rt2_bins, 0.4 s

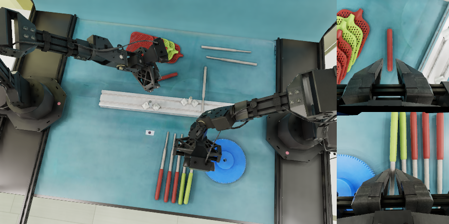R -156 -113 26, -56 4 -83, 4 100 2, 8. L 154 42 50, 22 -50 -84, -91 -41 1, 20. Camera -239 -27 897, 29 2 -96, 11 -99 1

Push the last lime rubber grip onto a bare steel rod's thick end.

0 128 128 122 125 128 130 255 128 129 127 129 128 128 174
